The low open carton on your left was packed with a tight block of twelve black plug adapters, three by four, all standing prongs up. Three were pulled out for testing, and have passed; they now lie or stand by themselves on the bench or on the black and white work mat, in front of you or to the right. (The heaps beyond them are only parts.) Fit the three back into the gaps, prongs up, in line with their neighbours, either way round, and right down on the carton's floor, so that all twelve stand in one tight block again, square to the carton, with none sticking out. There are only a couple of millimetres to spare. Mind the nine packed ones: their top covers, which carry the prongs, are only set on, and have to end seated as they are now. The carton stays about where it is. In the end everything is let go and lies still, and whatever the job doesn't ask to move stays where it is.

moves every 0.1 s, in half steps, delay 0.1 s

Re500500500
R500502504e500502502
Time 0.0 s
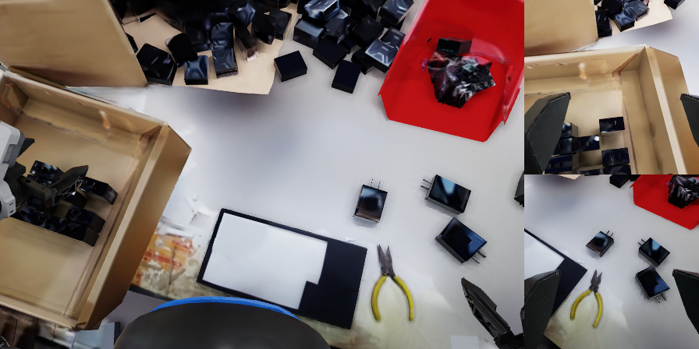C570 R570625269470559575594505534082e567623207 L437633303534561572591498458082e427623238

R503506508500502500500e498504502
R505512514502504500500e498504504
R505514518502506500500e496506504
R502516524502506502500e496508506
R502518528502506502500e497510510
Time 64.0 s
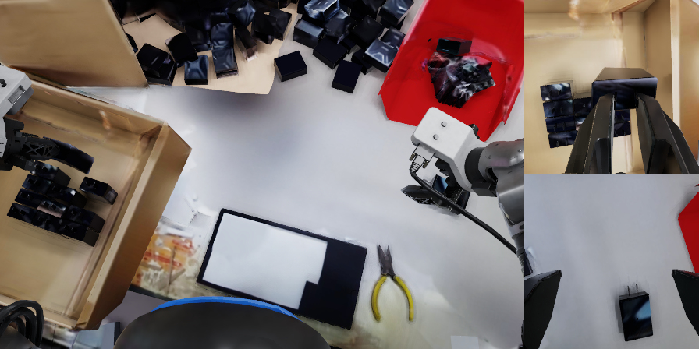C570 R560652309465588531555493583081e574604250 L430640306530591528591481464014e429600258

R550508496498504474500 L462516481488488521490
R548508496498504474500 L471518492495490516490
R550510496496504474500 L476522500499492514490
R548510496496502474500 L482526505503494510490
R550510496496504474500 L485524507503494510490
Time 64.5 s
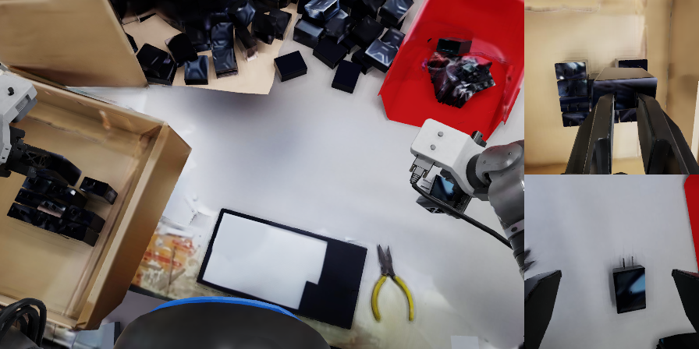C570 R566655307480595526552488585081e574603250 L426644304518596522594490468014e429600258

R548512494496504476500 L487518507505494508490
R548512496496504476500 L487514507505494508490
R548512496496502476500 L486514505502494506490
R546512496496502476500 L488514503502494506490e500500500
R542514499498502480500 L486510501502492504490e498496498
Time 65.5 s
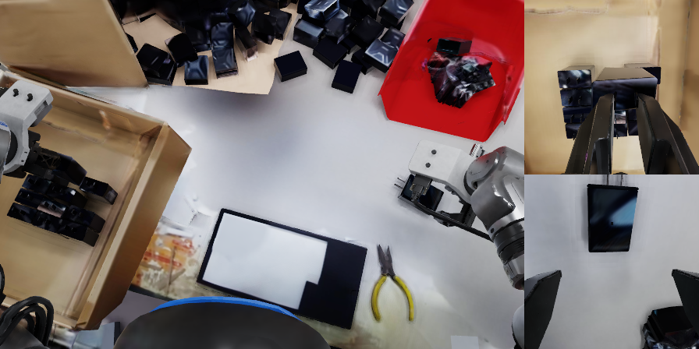C570 R575665303502599516545485588081e572605252 L426650306512596524594496467014e430603259

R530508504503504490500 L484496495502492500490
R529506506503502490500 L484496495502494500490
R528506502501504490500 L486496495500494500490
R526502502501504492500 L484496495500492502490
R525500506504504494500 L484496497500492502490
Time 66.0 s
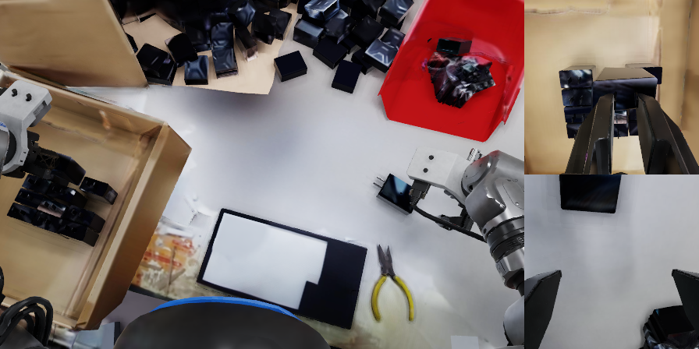C570 R577668303506599514543485589081e571607253 L426650306512596524594497467014e430603259

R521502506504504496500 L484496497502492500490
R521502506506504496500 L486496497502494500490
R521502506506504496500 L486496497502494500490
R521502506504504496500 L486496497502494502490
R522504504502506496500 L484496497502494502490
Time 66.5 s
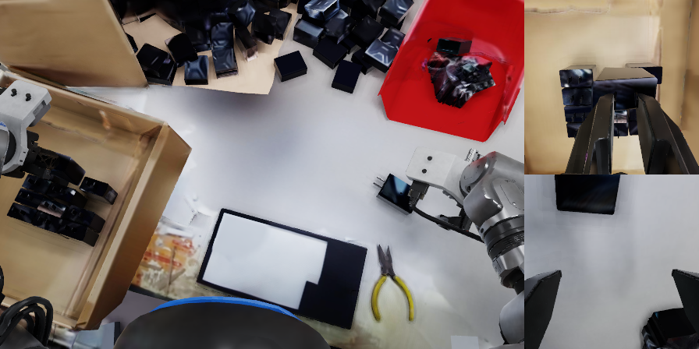C570 R577669303506599515543484589081e571608254 L426650306511596524595497468014e430603259

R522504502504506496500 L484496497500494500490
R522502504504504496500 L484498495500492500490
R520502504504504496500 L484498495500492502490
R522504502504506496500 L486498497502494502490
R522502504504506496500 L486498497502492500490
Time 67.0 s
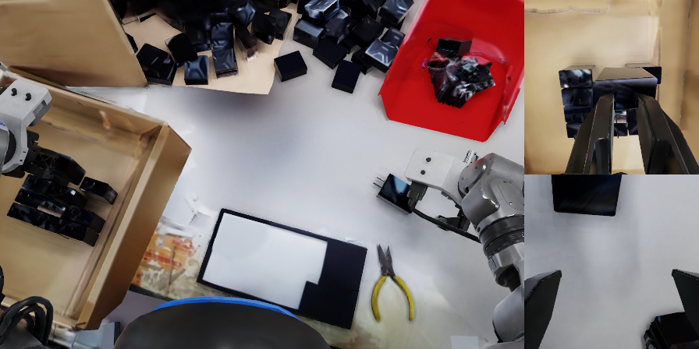C570 R577671304506599515543484589081e570609254 L426650306512596524594496467014e430603259

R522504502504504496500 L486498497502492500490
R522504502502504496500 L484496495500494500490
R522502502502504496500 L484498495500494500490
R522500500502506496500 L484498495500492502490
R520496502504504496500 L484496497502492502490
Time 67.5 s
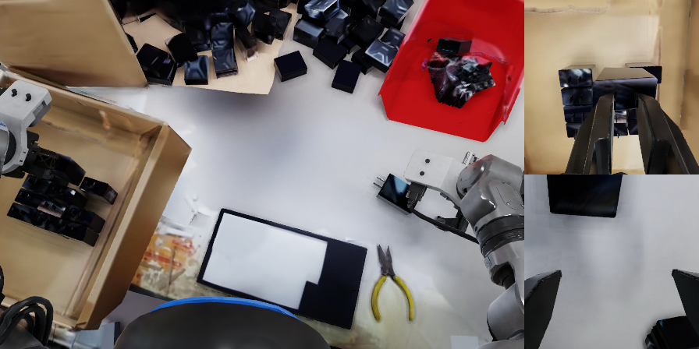C570 R577673304506599515543484589081e569610255 L426650306512596524595496468014e430603259

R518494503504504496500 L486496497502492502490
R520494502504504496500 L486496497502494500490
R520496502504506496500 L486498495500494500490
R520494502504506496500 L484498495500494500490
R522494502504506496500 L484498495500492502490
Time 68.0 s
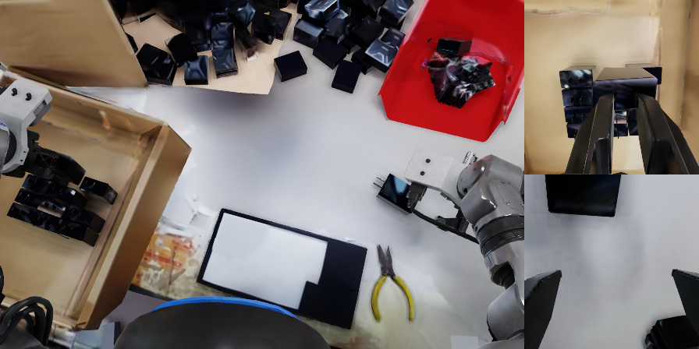C570 R578673304506599515543484589081e569610255 L426650306512596524595497468014e430603259

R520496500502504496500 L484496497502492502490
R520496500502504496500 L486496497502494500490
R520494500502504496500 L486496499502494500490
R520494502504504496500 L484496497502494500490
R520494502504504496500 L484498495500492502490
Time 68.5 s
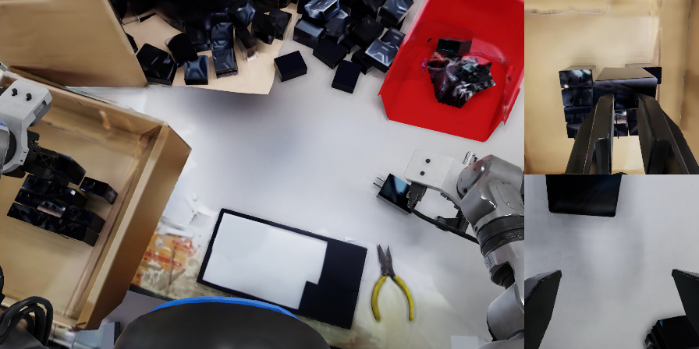C570 R577673304506599515543484589081e569610255 L426650306512596524595497468014e430603259

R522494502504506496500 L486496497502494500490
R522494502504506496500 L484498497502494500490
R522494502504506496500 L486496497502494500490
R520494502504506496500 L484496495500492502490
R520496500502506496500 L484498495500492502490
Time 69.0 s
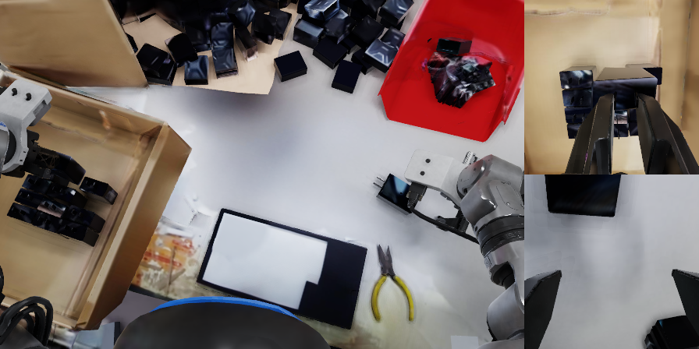C570 R578673304506599515543484589081e569610255 L426650306512596524594497467014e430603259

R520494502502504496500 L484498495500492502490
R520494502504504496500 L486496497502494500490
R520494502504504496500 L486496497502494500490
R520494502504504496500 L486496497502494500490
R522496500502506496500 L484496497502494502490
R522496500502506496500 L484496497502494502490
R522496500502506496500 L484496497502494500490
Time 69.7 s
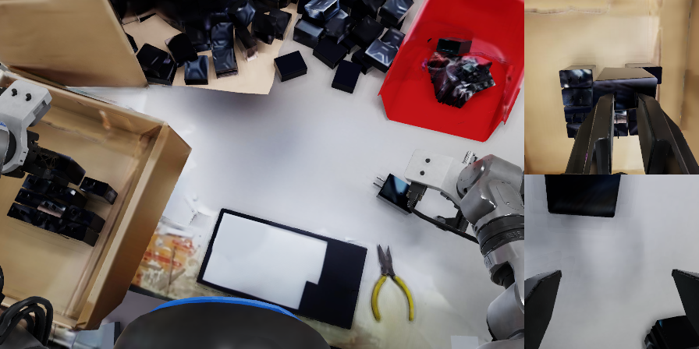C570 R577673304506599515543484589081e569610255 L426650306512596524595497468014e430603259

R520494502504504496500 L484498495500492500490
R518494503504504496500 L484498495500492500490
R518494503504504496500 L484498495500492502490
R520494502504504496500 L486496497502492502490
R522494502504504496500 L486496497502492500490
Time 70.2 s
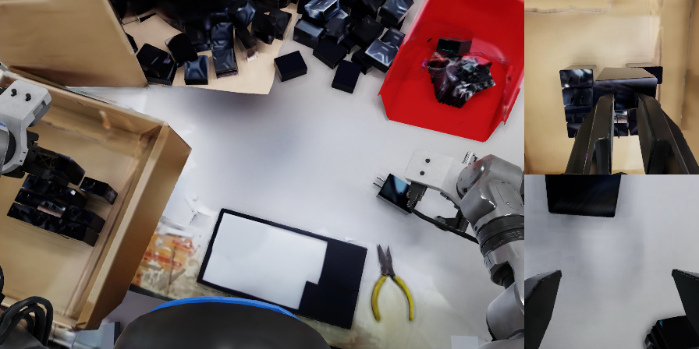C570 R577673304506599515543484589081e569610255 L426650306511596524595497468014e430603259

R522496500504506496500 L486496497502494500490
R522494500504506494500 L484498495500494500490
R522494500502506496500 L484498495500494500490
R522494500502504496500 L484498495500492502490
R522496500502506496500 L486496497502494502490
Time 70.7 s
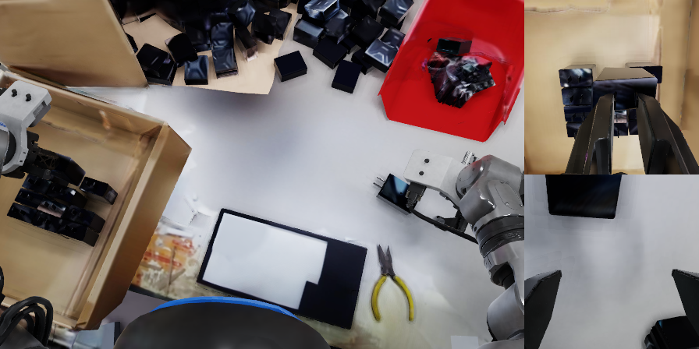C570 R577673304506599515543484589081e569610255 L426650306512596524595497468014e430603259

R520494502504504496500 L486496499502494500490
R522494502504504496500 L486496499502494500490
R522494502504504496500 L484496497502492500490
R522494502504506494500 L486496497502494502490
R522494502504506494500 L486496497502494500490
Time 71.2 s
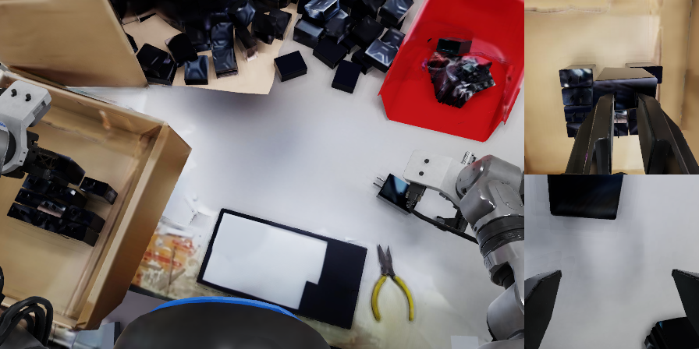C570 R577673304506599515543484589081e569610255 L426650306512596524595497468014e430603259

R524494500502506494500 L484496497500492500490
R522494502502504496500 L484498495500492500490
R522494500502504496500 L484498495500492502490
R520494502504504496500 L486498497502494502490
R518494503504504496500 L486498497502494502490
